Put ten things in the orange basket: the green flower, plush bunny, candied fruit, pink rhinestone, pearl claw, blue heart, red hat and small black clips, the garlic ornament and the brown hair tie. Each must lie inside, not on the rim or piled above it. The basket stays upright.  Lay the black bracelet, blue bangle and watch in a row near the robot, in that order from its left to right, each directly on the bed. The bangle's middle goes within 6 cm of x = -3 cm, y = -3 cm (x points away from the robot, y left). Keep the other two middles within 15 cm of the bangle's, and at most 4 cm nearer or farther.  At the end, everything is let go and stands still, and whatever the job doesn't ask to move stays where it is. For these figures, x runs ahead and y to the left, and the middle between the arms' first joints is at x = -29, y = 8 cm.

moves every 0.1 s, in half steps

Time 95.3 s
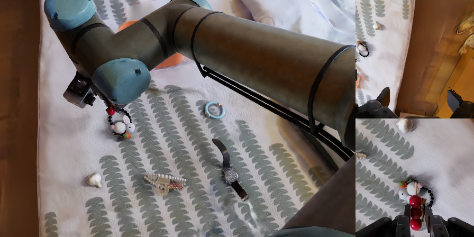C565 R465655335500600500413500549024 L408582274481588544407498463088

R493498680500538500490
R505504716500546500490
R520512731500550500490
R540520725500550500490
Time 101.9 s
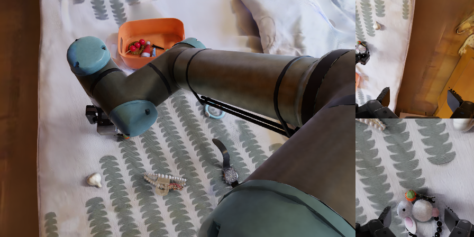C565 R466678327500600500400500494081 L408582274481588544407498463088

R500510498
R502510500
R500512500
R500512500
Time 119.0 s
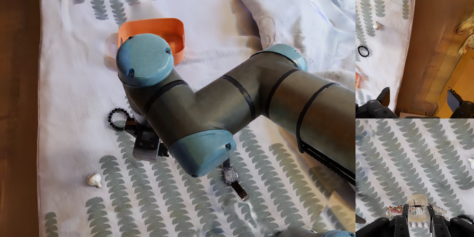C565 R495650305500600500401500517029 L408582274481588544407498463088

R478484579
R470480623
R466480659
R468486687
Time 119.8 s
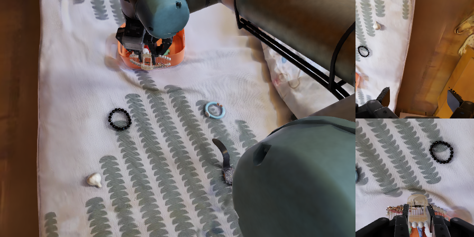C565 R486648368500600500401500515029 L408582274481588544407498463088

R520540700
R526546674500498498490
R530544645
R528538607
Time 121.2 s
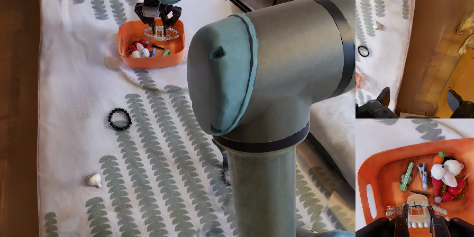C565 R493668404500600500401500514029 L408582274481588544407498463088

R502518498
hold
hold
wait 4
R500498500500500500515
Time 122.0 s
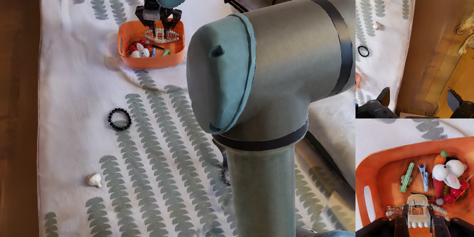C565 R493670404501600500401501514029 L408582274481588544407498463088

R500498502500500500515
R500498502500500500515
R500498502500500500508
R500478500
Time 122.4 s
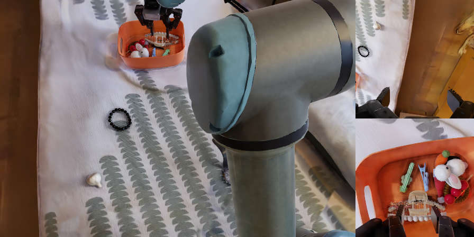C565 R493669404501600500401501514044 L408582274481588544407498463088

R500458500
R491428488500482502500
R484414473500466502500
R464412440500454502500
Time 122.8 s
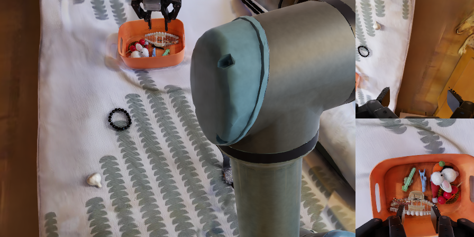C565 R491657401500600500400500501043 L408582274481588544407498463088

R454422420500454500500
R455442418500454500500
R464452430500454500500
R479474462500472500500
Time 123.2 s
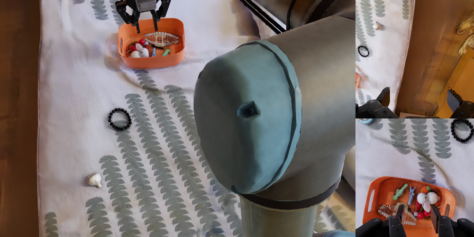C565 R484646388500600500404500473043 L408582274481588544407498463088

R490488482500488500500
hold
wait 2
R482516482500494500500
R437554430500480500500
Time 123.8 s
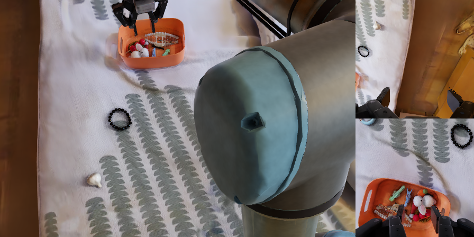C565 R481648385500600500405500469043 L408582274481588544407498463088

R388602357500460500500
R366634292500448500500
R379638267500444500500
R411618282500450500500
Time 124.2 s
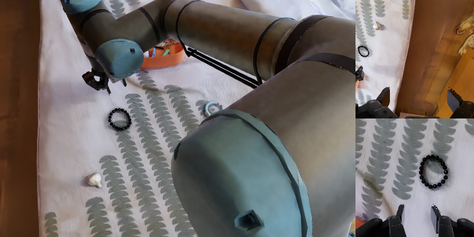C565 R460670349500600500419500441043 L408582274481588544407498463088

R449578345500464500500
R480534427500484500500
R496506482
R498498500
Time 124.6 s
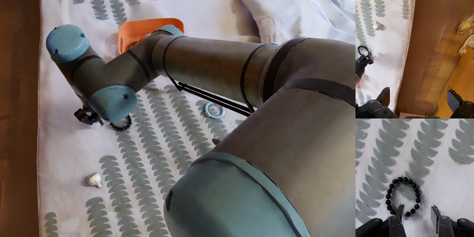C565 R455677335500600500426500433043 L408582274481588544407498463088

hold
hold
R503504495500500500484
R506506490500500500484
R510508488500500500486
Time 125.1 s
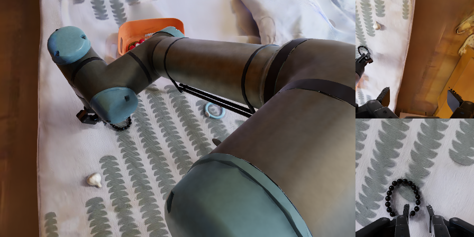C565 R456678334500600500426500433027 L408582274481588544407498463088

R508506490
R507506492
R505506493
R503508495
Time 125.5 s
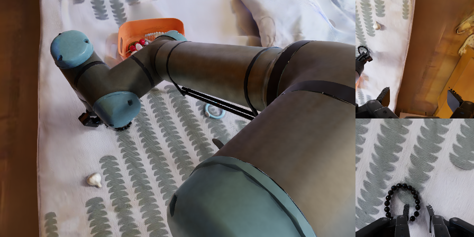C565 R457679332500600500426500433028 L408582274481588544407498463088

R503510495
R503510495
R503510495
R503510495
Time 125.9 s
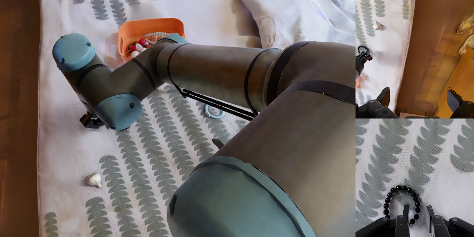C565 R458680332500600500426500433028 L408582274481588544407498463088

R502508498
R502508498
R500508498
R500508498
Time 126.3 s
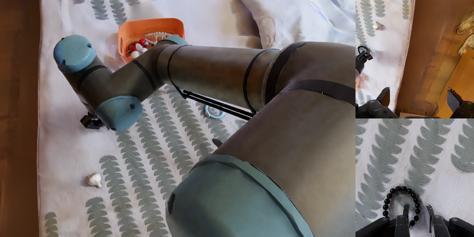C565 R458681332500600500426500433028 L408582274481588544407498463088

R502510498
R502508498
R502508500
R500508500
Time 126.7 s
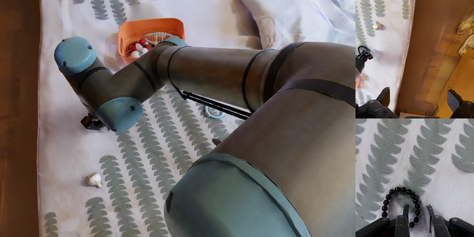C565 R458682332500600500426500433028 L408582274481588544407498463088

R500508500
R502506498
R502504498
R502504498
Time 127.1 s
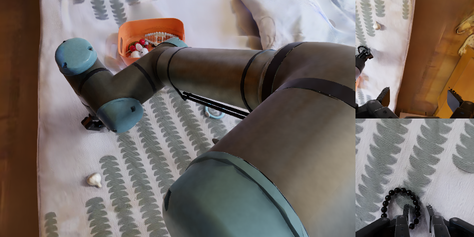C565 R458683332500600500426500433028 L408582274481588544407498463088

R500504500
R500504500
R500504500
hold
R500504500
hold
R500504500
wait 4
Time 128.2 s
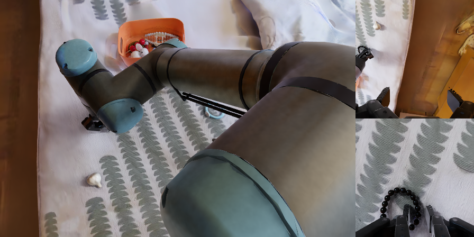C565 R458684332500600500426500433028 L408582274481588544407498463088

R502500500500500500472
R500500500500500500472
R500500500500500500473
R500498500500500500489
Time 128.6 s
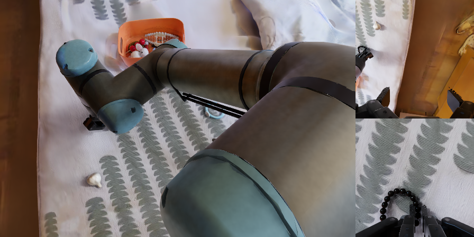C565 R458684331500600500426500433011 L408582274481588544407498463088

R500498500500500500489
R500498500500500500489
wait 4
R498478502
R498460502
R508430488
R516416472
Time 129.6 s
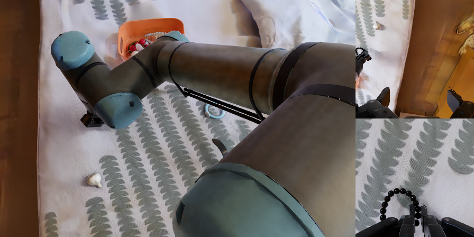C565 R459676330500600500426500433011 L408582274481588544407498463088

R536414441500502500490
R548426422
R550444421
R541452436500502500490
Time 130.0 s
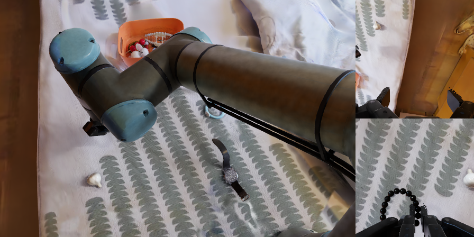C565 R466663318500600500425500433011 L408582274481588544407498463088

R523476464
R509490484
hold
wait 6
R506506489
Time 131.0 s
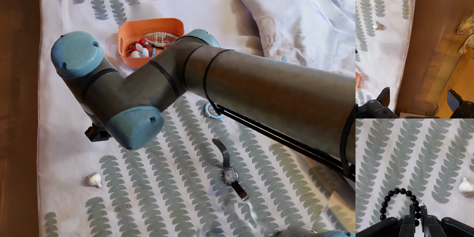C565 R468660315500600500425500434011 L408582274481588544407498463088

R520522461
R540544422
R560562391
R576572371500502500490
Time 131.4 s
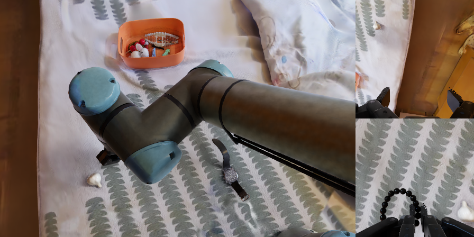C565 R476669300500600500425500434011 L408582274481588544407498463088

R587574364
R586568370
R575556393
R550536431500502500490
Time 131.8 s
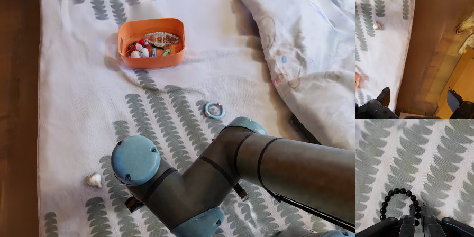C565 R490681278500600500424500435011 L408582274481588544407498463088

R524516470
R507502492
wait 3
R502502500
R502504500
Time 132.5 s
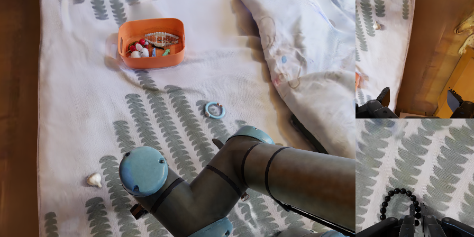C565 R492682276500600500424500435011 L408582274481588544407498463088

R502506500
R502508500
R502508500
R502506500
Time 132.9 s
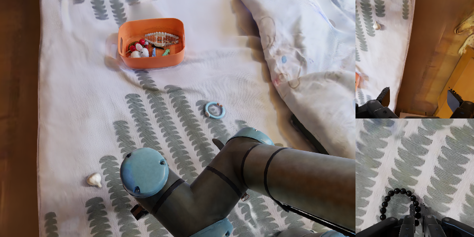C565 R492683276500600500424500435011 L408582274481588544407498463088

R502504500
hold
R500504500
hold
hold
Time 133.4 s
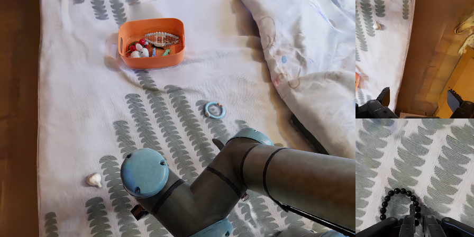C565 R493683276500600500424500435011 L408582274481588544407498463088

R500502500
R500504500
R500502500
hold
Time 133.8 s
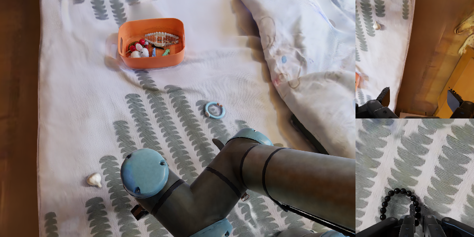C565 R493684276500600500424500435011 L408582274481588544407498463088

hold
hold
R500500500500500500522
R500500500500500500522
R500498500500500500522
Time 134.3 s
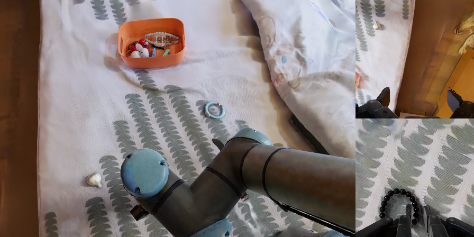C565 R493684276500600500424500435027 L408582274481588544407498463088

R500498500500500500512
R500478500
R500460502
R483428508502494502500
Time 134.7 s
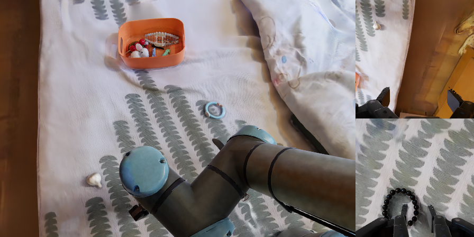C565 R493679276500600499424500435032 L408582274481588544407498463088

R467416516502488502500
R447422522500482500500
R442444523500482500500
R460472515500488500500
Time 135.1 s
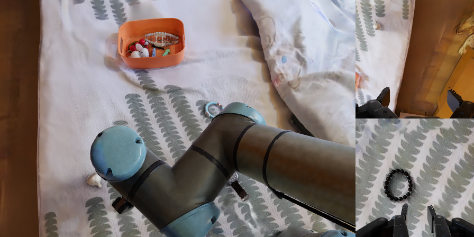C565 R484667279500600500431500428032 L408582274481588544407498463088

R483488506
hold
hold
hold
R478498511
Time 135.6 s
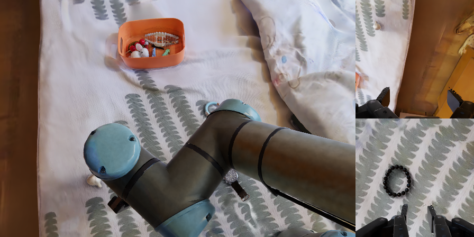C565 R483666280500600500431500427032 L408582274481588544407498463088

R430498534500494500500
R367504556500488500500
R328518567500484500500
R332530556500486500500
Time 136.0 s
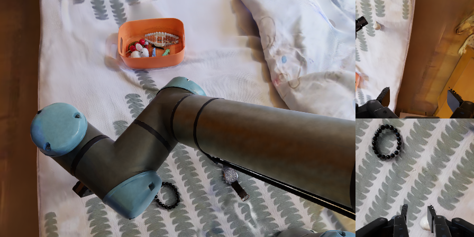C565 R460667289500600500437500423032 L408582274481588544407498463088

R379530537500490500500
R444518514
R486508503
hold
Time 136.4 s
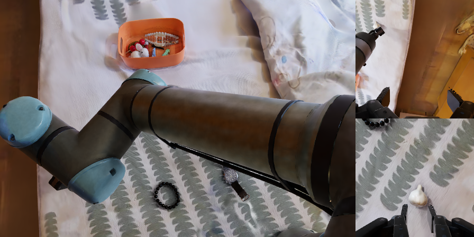C565 R448670293500600500439500421032 L408582274481588544407498463088

hold
hold
R505508495498496498519
R508512490498494498519
R510516488498492498518
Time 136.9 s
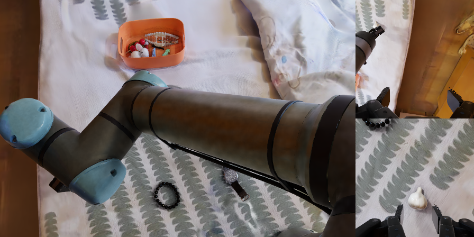C565 R449671292500600499441500419049 L408582274481588544407498463088

R508512492500496500505
R505512495
R505514495500498500500
R503514497
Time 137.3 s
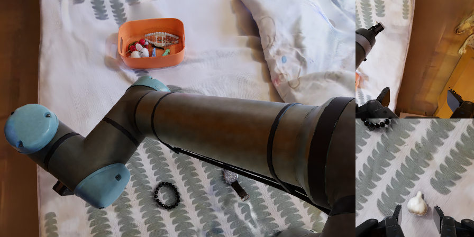C565 R450674291500600500443500418051 L408582274481588544407498463088

R503514497
R502512498
R502512498500498500500
R502510498
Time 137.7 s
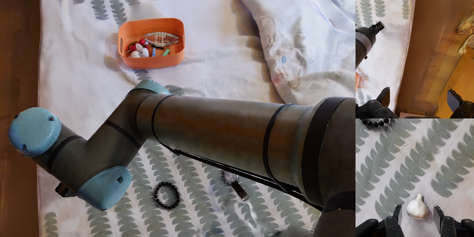C565 R451676290500600500443500418051 L408582274481588544407498463088

R502508500
R502508500
R500508500
R500508500
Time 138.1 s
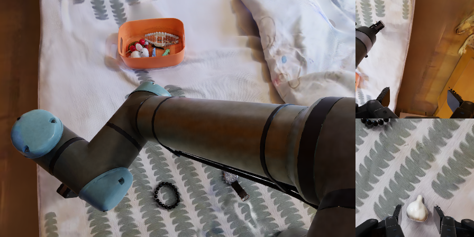C565 R451677290500600499444500417051 L408582274481588544407498463088

R500506500
R500506500
R502508500
R500508500
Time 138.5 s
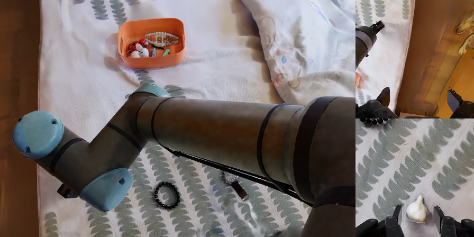C565 R451678290500600500444500417051 L408582274481588544407498463088

R500506500
R500506500
R500506500
R500506500
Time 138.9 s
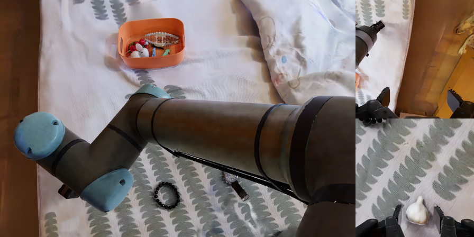C565 R451679290500600500444500417051 L408582274481588544407498463088

R500506500
R500506500
R500506500
hold
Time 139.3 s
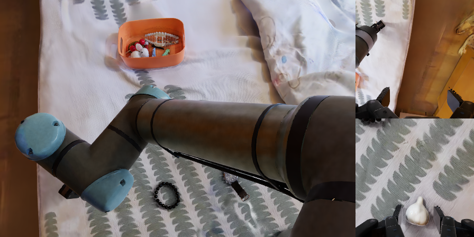C565 R451680290500600500444500417051 L408582274481588544407498463088

hold
hold
hold
R502500500500500500460
R502500500500500500460
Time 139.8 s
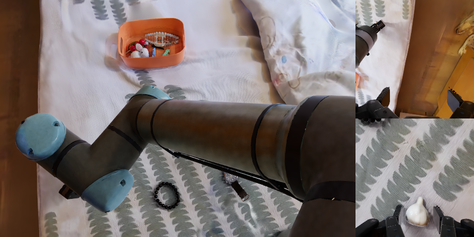C565 R451680290500600499444500417043 L408582274481588544407498463088

R500500500500500500460
R498498500500500500465
R498498500500500500465
R498498500500500500465
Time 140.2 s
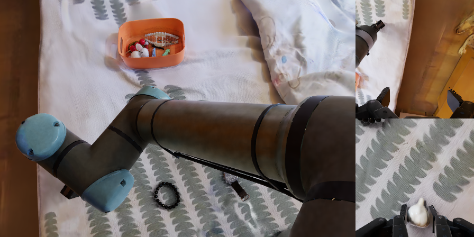C565 R451680290500600499444500417035 L408582274481588544407498463088

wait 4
R500482500
R500464500
R501432506500508500490
R504414509500516500490
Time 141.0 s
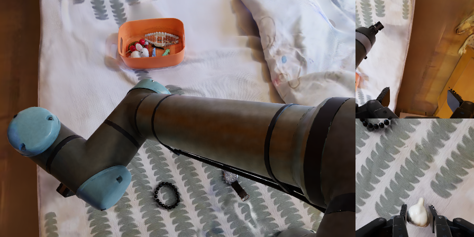C565 R451673290501600499442500419035 L408582274481588544407498463088

R509416523500530500490
R516434533500538500490
R512466528500528500490
R505484513500512502490
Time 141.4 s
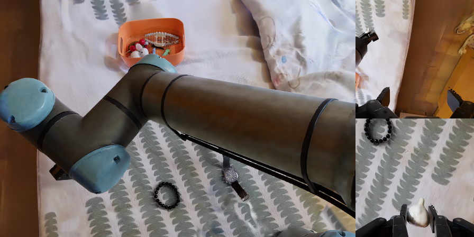C565 R453663295501600499428500431035 L408582274481588544407498463088

hold
hold
hold
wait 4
R501498522
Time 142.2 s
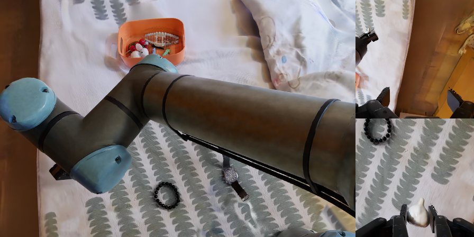C565 R453662295500600499428499431035 L408582274481588544407498463088

R506496585500504500490
R522492673500510500490
R548490754500516500490
R587490802502518500490
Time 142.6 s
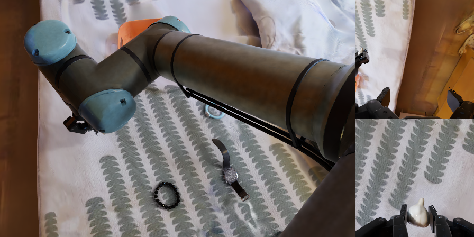C565 R459661328500600499423499436035 L408582274481588544407498463088

R568496704502512500490
R597498706500512500490
R630500717500514500490
R617498693500512500490
